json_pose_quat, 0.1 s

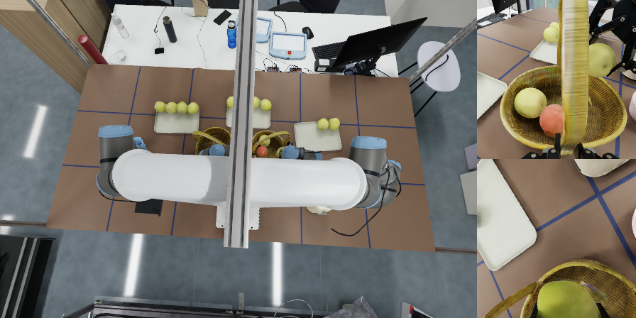R 313 -257 149, 32 -3 -95, -85 44 -30, 72. L 315 -74 128, 23 -67 -70, -92 -39 7, 22. Camera -171 -12 1587, 29 2 -96, 5 -100 0
{"right": {"position": [0.313, -0.257, 0.149], "rotation": [0.132, -0.521, 0.838, -0.100], "gripper": 0.072}, "left": {"position": [0.315, -0.074, 0.128], "rotation": [0.238, 0.778, -0.497, 0.302], "gripper": 0.022}}

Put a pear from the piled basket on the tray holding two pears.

{"right": {"position": [0.319, -0.267, 0.148], "rotation": [0.132, -0.494, 0.853, -0.100], "gripper": 0.033}, "left": {"gripper": 0.000}}
